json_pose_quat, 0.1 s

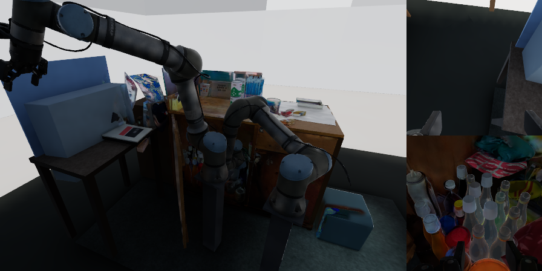R 412 424 379, 35 72 -59, 90 -44 -1, 49. L -538 649 1045, -23 46 -86, 92 40 -3, 88. Camera -753 -248 1201, 74 50 -45, 56 -83 0
{"right": {"position": [0.412, 0.424, 0.379], "rotation": [0.243, -0.761, -0.468, -0.379], "gripper": 0.049}, "left": {"position": [-0.538, 0.649, 1.045], "rotation": [0.231, -0.530, -0.805, -0.135], "gripper": 0.088}}

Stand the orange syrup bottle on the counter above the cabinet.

{"right": {"position": [0.422, 0.452, 0.330], "rotation": [0.252, -0.752, -0.449, -0.411], "gripper": 0.050}, "left": {"rotation": [0.230, -0.530, -0.805, -0.135]}}
